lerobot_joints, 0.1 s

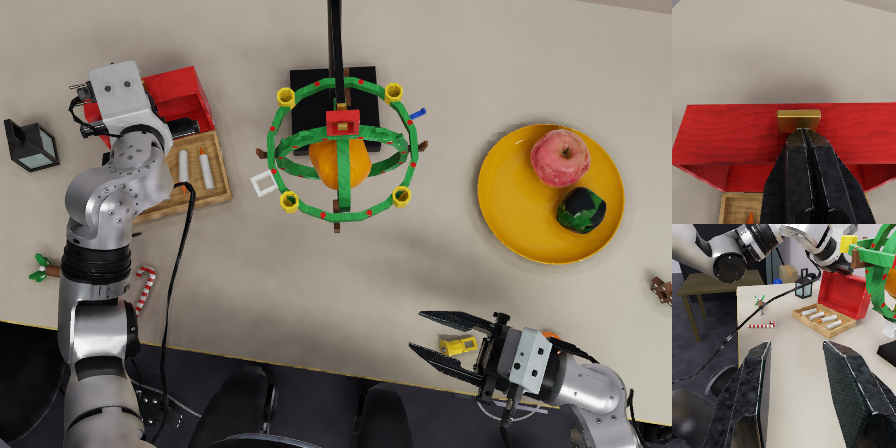R joints 0 -76 10 -21 69 -13 58, 199 -95 183, 16 99 0, 99 -16 1, 29. L joints -52 38 4 12 -65 61 53, 416 275 121, 74 36 -57, 44 -90 -1, 0. Camera 136 -17 828, 23 5 -97, 19 -98 0
{"right_j1.pos": -0.2, "right_j2.pos": -76.4, "right_j3.pos": 9.6, "right_j4.pos": -20.6, "right_j5.pos": 69.2, "right_j6.pos": -13.3, "right_j7.pos": 58.0, "right_grip.pos": 36, "left_j1.pos": -52.0, "left_j2.pos": 38.0, "left_j3.pos": 4.1, "left_j4.pos": 11.9, "left_j5.pos": -64.6, "left_j6.pos": 60.9, "left_j7.pos": 52.6, "left_grip.pos": 0}

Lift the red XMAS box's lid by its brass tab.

{"right_j1.pos": 0.3, "right_j2.pos": -76.6, "right_j3.pos": 9.6, "right_j4.pos": -20.6, "right_j5.pos": 69.8, "right_j6.pos": -13.2, "right_j7.pos": 58.0, "right_grip.pos": 35, "left_j1.pos": -54.4, "left_j2.pos": 39.0, "left_j3.pos": 2.5, "left_j4.pos": 16.9, "left_j5.pos": -62.3, "left_j6.pos": 59.2, "left_j7.pos": 48.6, "left_grip.pos": 0}
